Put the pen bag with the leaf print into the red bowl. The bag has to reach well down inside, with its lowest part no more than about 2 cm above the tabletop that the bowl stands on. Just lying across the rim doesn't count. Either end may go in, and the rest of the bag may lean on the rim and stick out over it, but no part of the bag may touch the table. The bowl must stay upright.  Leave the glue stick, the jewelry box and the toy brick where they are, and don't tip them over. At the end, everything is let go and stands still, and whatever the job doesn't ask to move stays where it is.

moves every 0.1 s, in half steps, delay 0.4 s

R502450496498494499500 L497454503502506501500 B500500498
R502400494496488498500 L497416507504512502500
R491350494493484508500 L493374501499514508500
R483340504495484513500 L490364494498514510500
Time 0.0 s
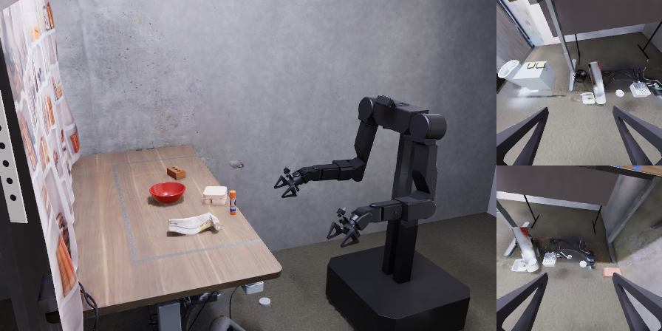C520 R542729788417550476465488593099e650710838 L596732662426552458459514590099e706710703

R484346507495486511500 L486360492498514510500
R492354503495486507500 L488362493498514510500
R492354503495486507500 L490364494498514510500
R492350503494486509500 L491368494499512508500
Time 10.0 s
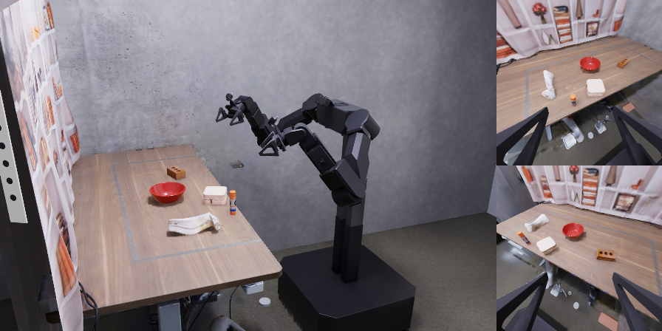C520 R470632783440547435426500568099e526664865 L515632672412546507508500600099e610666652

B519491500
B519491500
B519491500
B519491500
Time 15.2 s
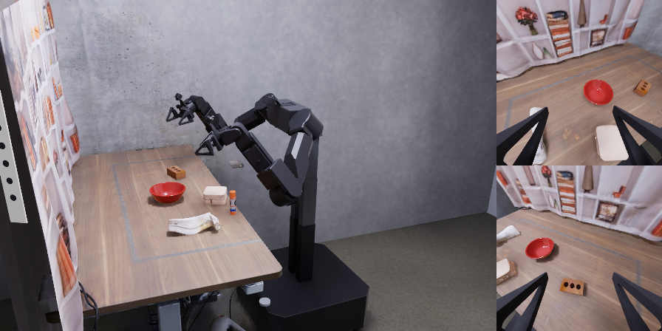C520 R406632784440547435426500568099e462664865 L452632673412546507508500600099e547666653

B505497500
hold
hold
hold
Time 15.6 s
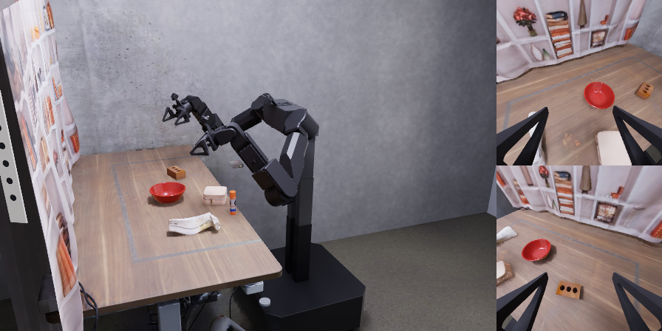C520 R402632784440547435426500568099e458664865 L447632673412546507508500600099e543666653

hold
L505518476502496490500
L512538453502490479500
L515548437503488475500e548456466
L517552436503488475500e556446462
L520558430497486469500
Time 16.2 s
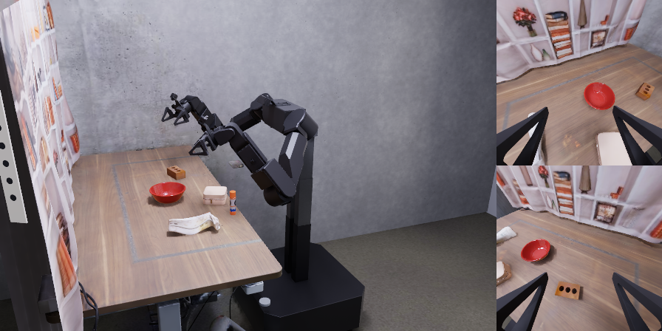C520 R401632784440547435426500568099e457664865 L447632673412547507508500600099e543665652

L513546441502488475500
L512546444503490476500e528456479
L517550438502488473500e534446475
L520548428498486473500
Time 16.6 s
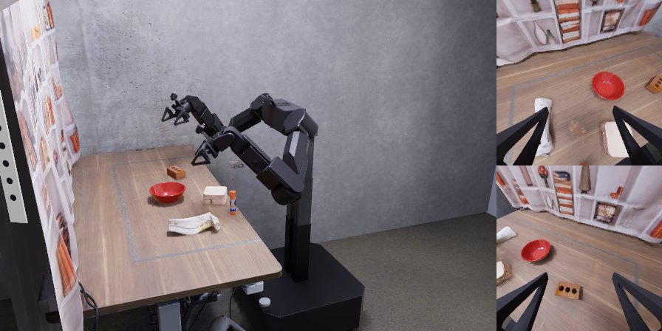C520 R401632784440547435426500568099e457664866 L449640664419558503502498600099e549660648

L517548438502486475500
L517554442504488474500e514460486
L516548440503488477500e515450484
L523544427498484473500
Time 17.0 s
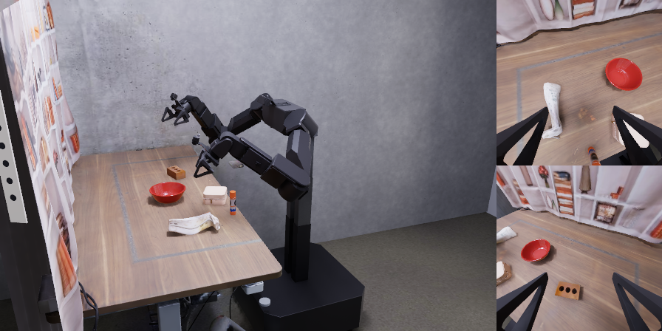C520 R401632784441547435426500567099e457664865 L452649652431572497493497600099e554652644

L520550435501486470500
L512544449502488475500
L506540459502490484500e494466493
L498536473502496490500e497464492
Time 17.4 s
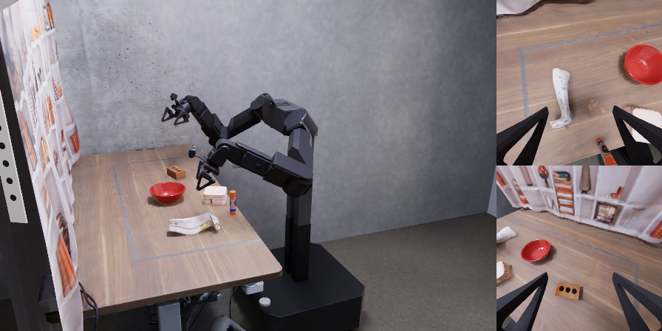C520 R401632784441547435426500567099e457664865 L455658641444583494485497599099e556645642

L510534470498496488500
L512528466499492491500
L507524477500496494500
L505520483500498494500e500476496
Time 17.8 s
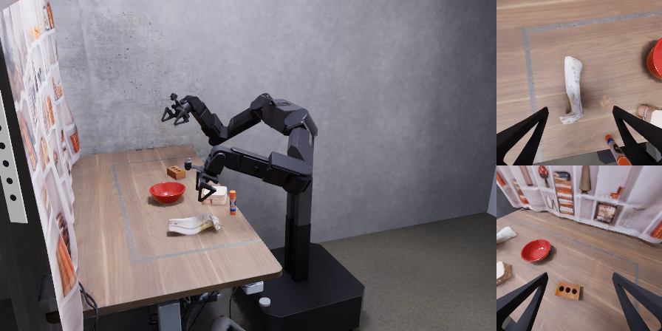C520 R401632784441547435426500567099e457664865 L456666634456590493480498598099e555641641

L503514488e500470496
L505510487
L503512486
L501520492
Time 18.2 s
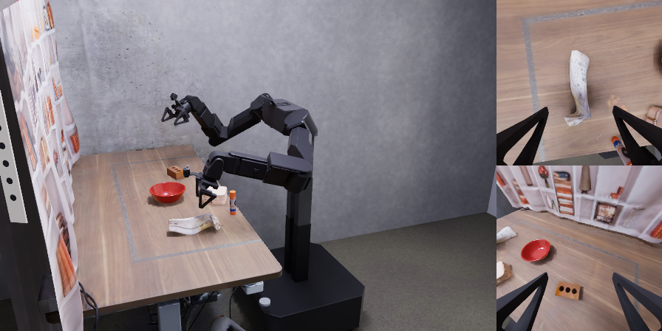C520 R401632784441547435426500567099e457664865 L457671629460591493477498597099e554639641

L500522494
L501520498e498488499
L502516501e499486497
L504508500
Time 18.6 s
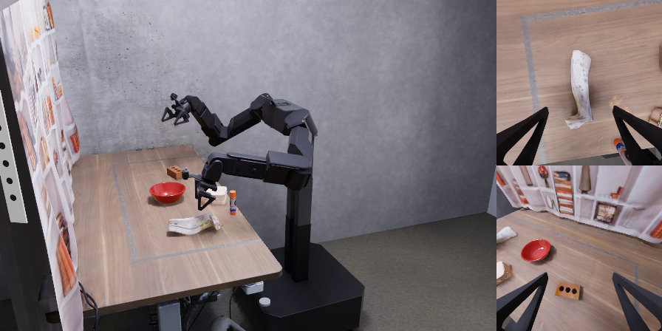C520 R401632784441547435426500567099e457664865 L457672628461592492477499597099e554636640

L506498491
L505500493
L505500493
L504500495
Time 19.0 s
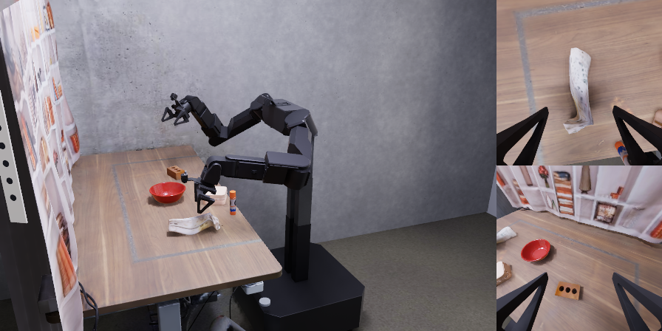C520 R401632784441547435426500567099e457664865 L456675629462592493478499598099e553635640

L503500497
hold
hold
hold
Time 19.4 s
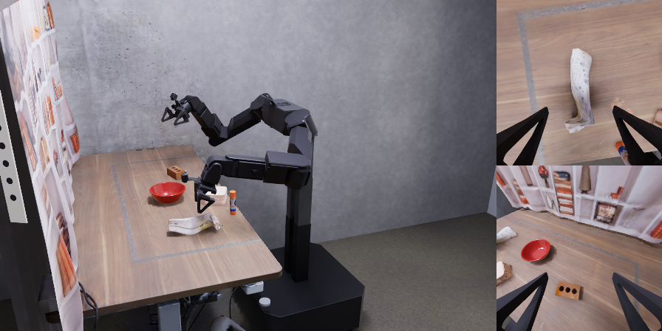C520 R401632784441547435426500567099e457664865 L456675628462592492477499597099e553635640

L490528503500496500500
L479556504
L476576512501498498500
L484564519
L490560515503502493500
L488550504
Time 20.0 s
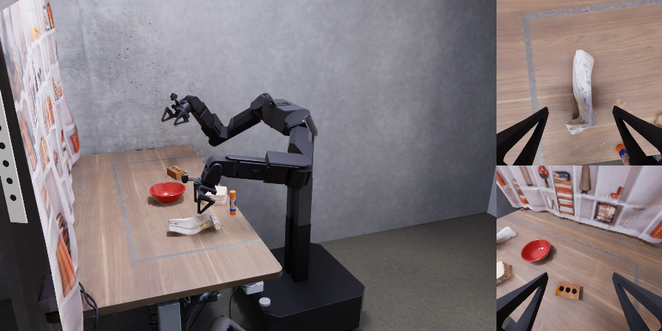C520 R401632784441547435426500567099e457664865 L455675626460591490475499597099e553635640

L485554505
L489554511
L492548510
L494540509
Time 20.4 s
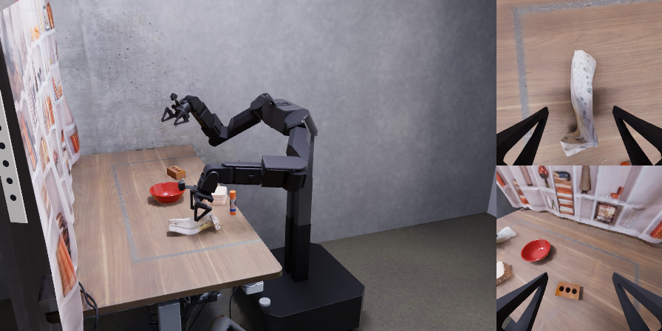C520 R401632784441547435426500567099e457664865 L452683627460591490473499596099e549638641

L494538509
L494536510
L497532512
L497534514
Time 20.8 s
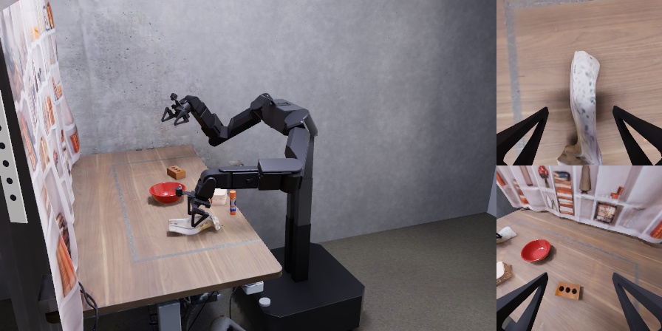C520 R401632784441547435426500567099e457664865 L449688626460591490473499596099e546640642

L497534512
L497534514
L498530514500502496460
L499524513499502497460
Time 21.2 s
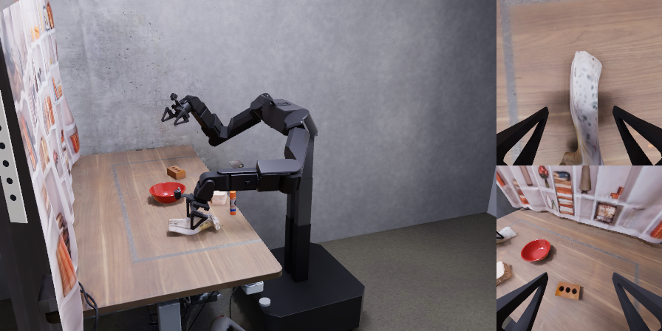C520 R401632784441547435426500567099e457664865 L448691625460591490473499596099e545641643

L500522515501502498460
L500522517502502496460
L500520515502504496460
L499516513501504498467
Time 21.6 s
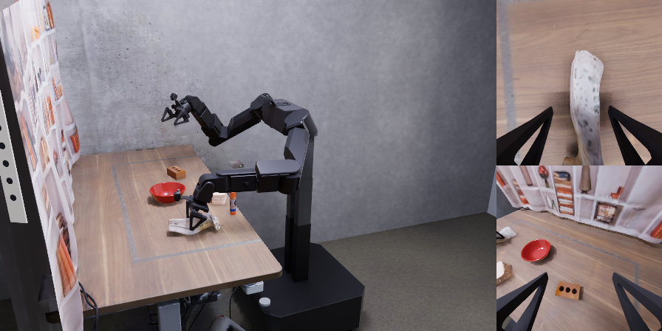C520 R401632784441547435426500567099e457664865 L448692625460591489473499596085e544641643

L499514513503502499469
L500514511503502499469
L501512509501500498469
L501512509
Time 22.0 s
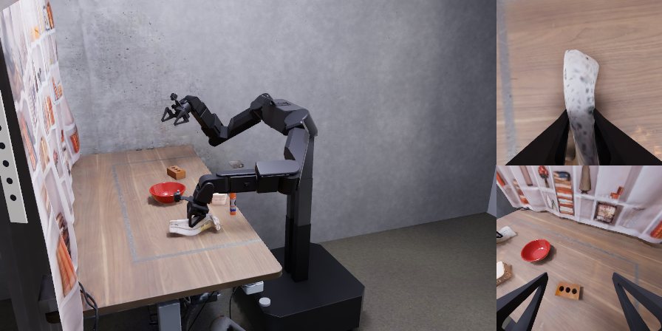C520 R401632784441547435426500567099e457664865 L448693625461591489473500596032e544642643

L501512509
L501512509
L501512509
L501512509
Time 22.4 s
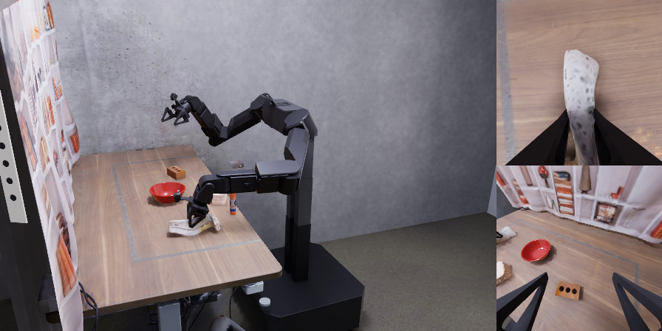C520 R401632784441547435426500567099e457664865 L448694625460591489472500596032e544642643

L501512509
L503512510
L501512509
L501468509
L501424509
L493382508
L484356502499502508490
L474366526498508504490
L466392553499512497490
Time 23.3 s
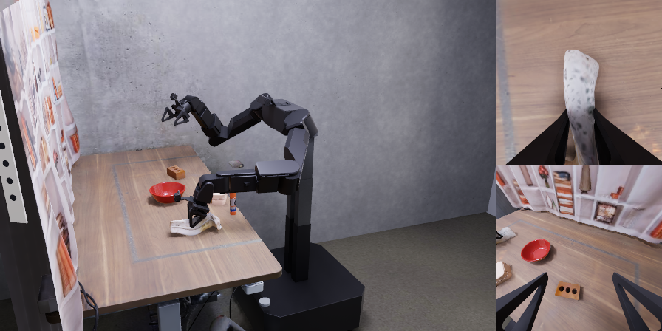C520 R401632784441547435426500567099e457664865 L449693627464593490473500596032e544641643

L455432573498516495490
L450458581498516495490e445460512
L462478571499514493490e452456513
L469474561497514492490
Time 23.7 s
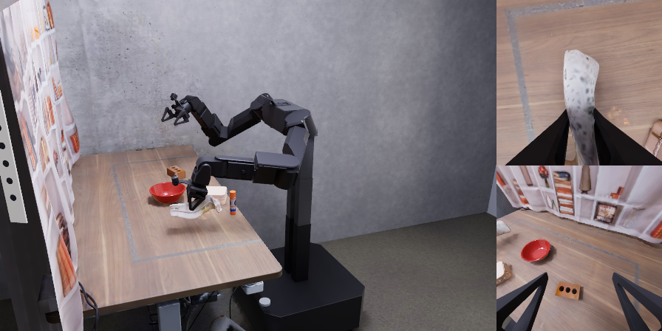C520 R401632784441547435426500567099e457664865 L449678630468594492475500597032e543636642

L466470564499512493490
L463474569499514493490
L461474569499514493490e446456521
L464474563499512493490e447446524
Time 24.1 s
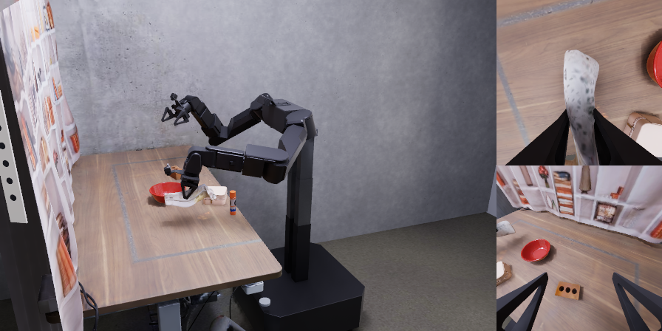C520 R401632784441547435426500567099e457664865 L441672646475597495484501599032e532630645

L466468553495510491490
L467474556499510493490
L464480561501510492490
L466478557499510491490e446442538
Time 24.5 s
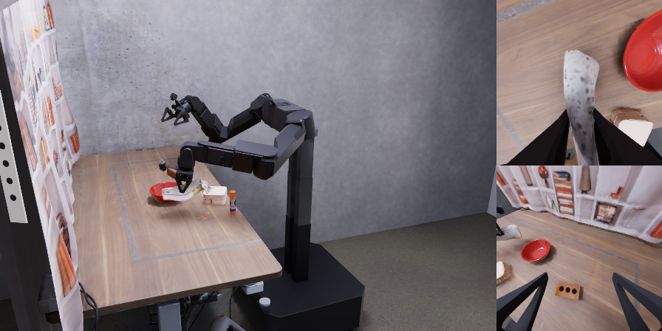C520 R401632784441547435426500567099e457664865 L436673660482598499493500600032e523628648

L463470554497510492490
L464470550494510493490
L465478555499508493490
L468478547499508493490e453448552
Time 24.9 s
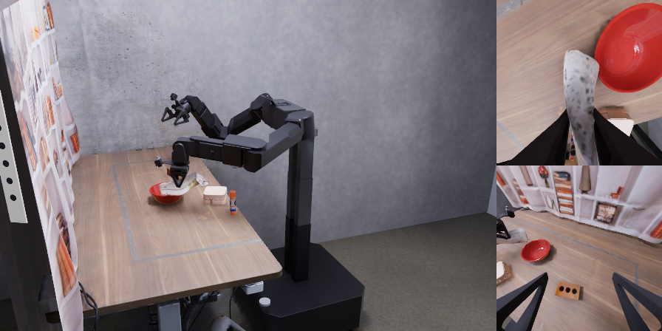C520 R401632784441547435426500567099e457664865 L430672676492600501503499600032e511622655

L469472535498506495490e462450547
L474470517494502498490
L478474517498502499490
L483478515
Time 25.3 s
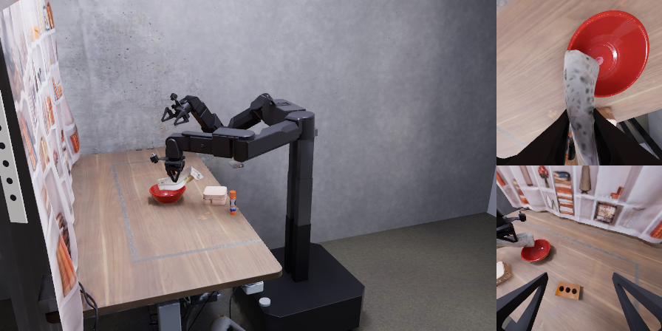C520 R401632784441547435426500567099e457664865 L425672689500600502511498599032e500615664

L483476510498502499490e484456530
L486474507e486448529
L483468493492500503490
L486470498
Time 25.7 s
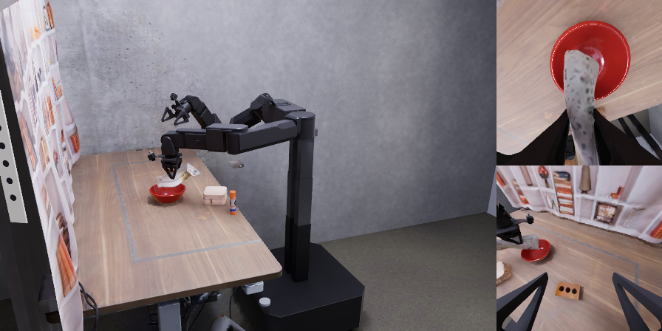C520 R401632784441547435426500567099e457664865 L422672695505600500515499599032e494611672

L486478503499500502490
L487478510e487460532
L490480504e490452530
L490472483490500503490
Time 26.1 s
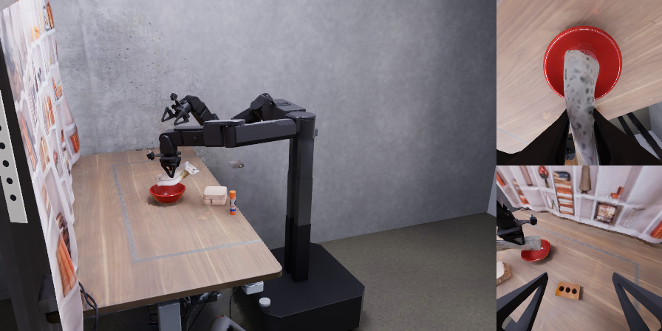C520 R401632784441547435426500567099e457664865 L420672699507600500517499599032e491606676

L491470485
L491476490
L494476493
L493476495
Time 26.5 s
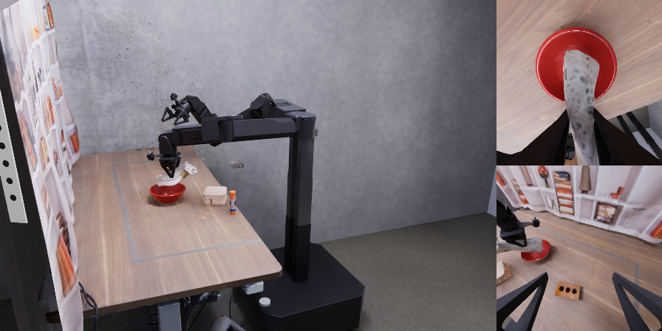C520 R401632784441547435426500567099e457664865 L420672701509600501518498598032e489603680

L494480493
L495486496
L499494497
hold
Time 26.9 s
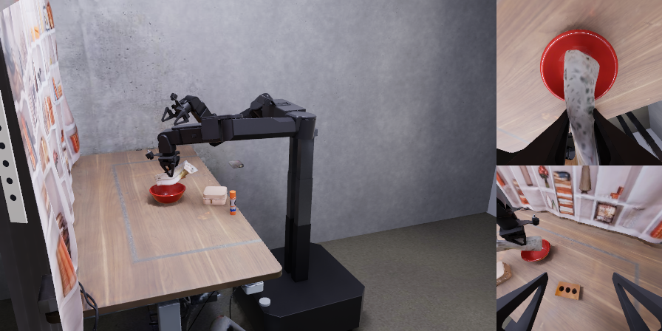C520 R401632784441547435426500567099e457664865 L419671700508600500517498598032e489602681

hold
hold
hold
hold
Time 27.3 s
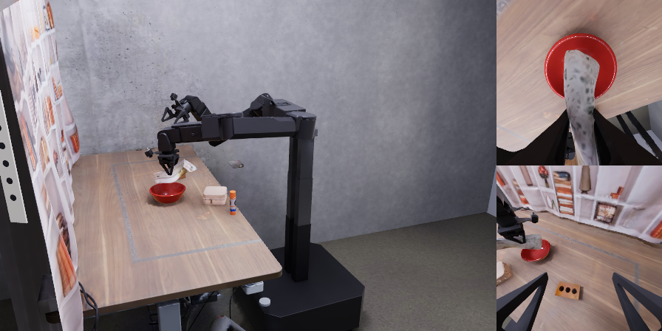C520 R401632784441547435426500567099e457664865 L418669700507600500517499599032e489601681

hold
L501528498
L501550498
L505564498
L508554497e489514511
L508550497e488510514
L502540496
L498534504
L501532503
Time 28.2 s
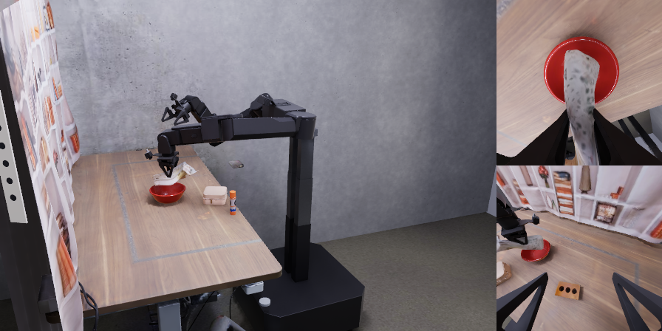C520 R401632784441547435426500567099e457664865 L418674700505600501517498599032e489602681

L504536502
L504538502
L503536503
L503534503
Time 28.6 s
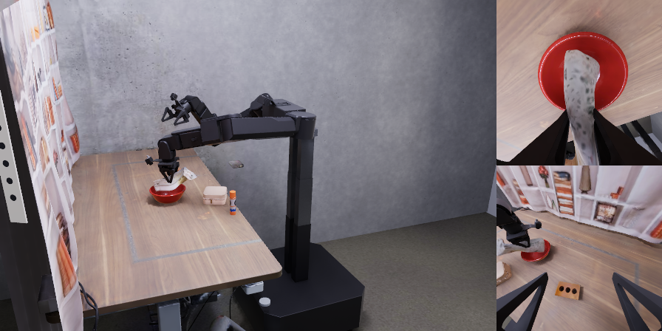C520 R401632784441547435426500567099e457664865 L418678699505600500517499599032e488603683

L505532504
L505528504
L503522503
L503520503
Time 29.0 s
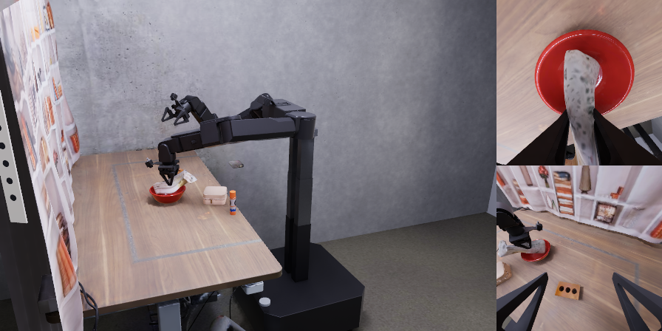C520 R401632784441547435426500567099e457664865 L418681699505600500516499599032e487605683

L503518503
L505520504
L505520504
L503516503
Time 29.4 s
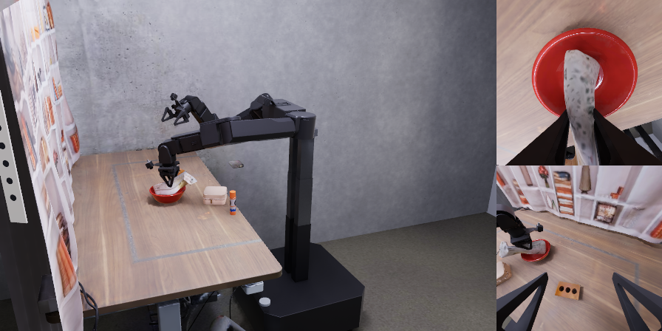C520 R401632784441547435426500567099e457664865 L418683699506600500516499599032e487606683

L501506503
hold
hold
L500498500500500500528
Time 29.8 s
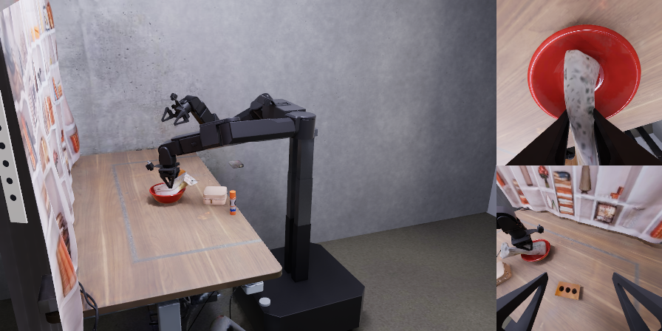C520 R401632784441547435426500567099e457664865 L418685699506600500517499599032e486607683

L500498500500500500528
L500498500500500500525
L500500500500500500506
hold
hold
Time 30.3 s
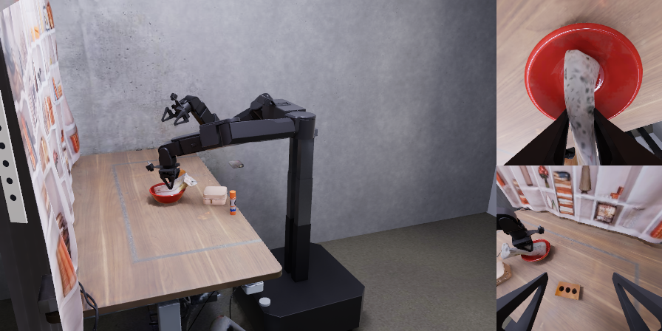C520 R401632784441547435426500567099e457664865 L418685699507600500517499599043e486607683

hold
L498464499
L497428501
L493404501
L487384499500500506500
L490390503
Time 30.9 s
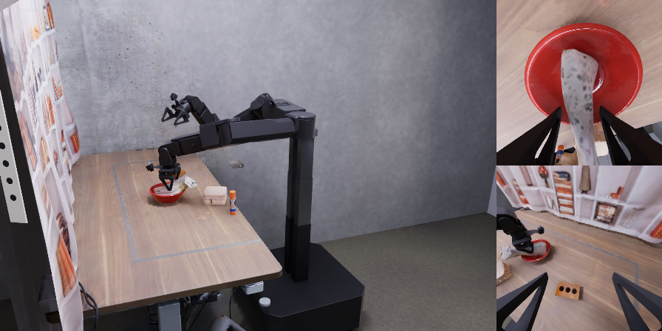C520 R401632784441547435426500567099e457664865 L419685699507600500517499599058e486606683

L493398508
L493432506
L492464503504500506500
L497486503
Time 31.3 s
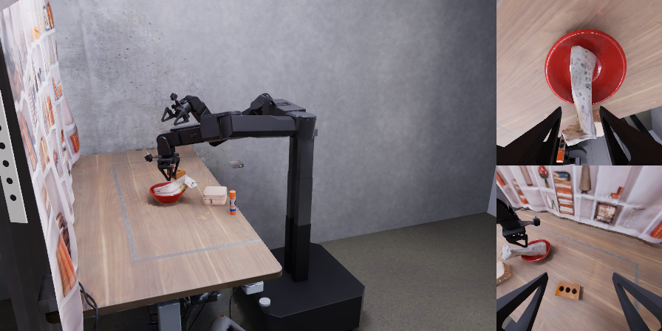C520 R401632784441547435426500567099e457664865 L418671698509600497517501599058e488599684

L498488504e503488503
L498488504e503488503
L499484497
L498488499
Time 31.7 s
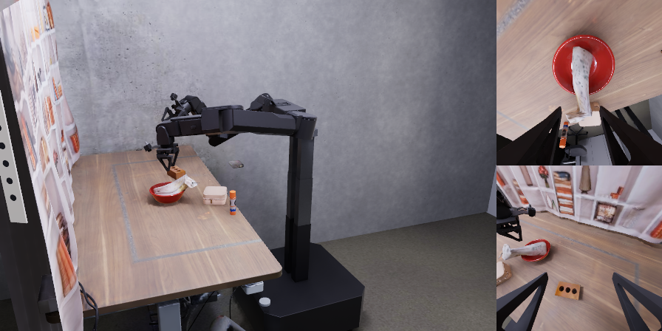C520 R401632784441547435426500567099e457664865 L418662699508600497517501599058e489594684

L500494500
hold
hold
hold
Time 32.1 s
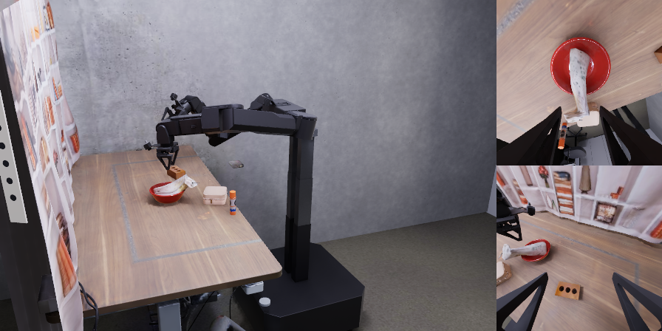C520 R401632784441547435426500567099e457664865 L418661700507600500517499599058e490593684

hold
hold
hold
hold
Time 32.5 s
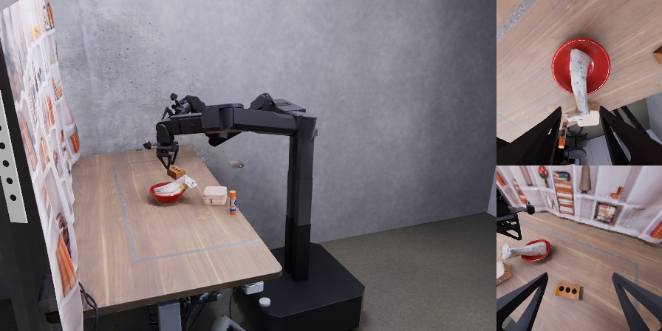C520 R401632784441547435426500567099e457664865 L417660700506600500517499599058e490593684

hold
hold
hold
hold
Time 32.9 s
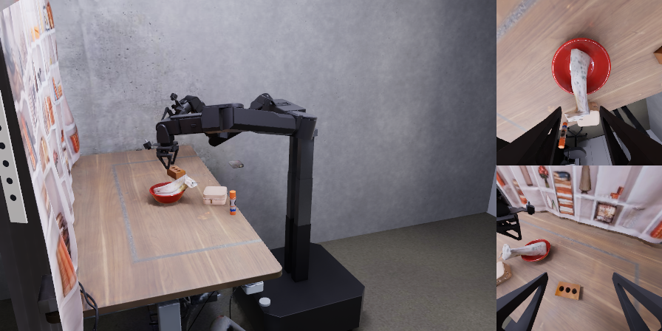C520 R401632784441547435426500567099e457664865 L418660699507600500517499599058e490593684

hold
hold
hold
hold
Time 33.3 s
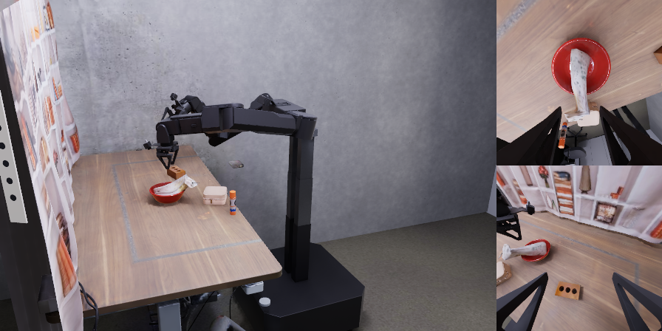C520 R401632784441547435426500567099e457664865 L418660699507600500517499599058e490593684

hold
hold
hold
hold
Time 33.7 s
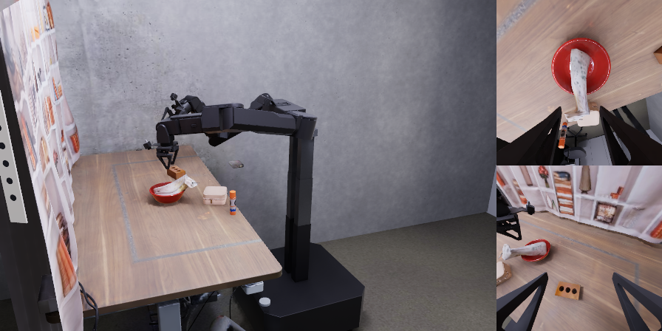C520 R401632784441547435426500567099e457664865 L418660700507600500517499599058e490593684

done
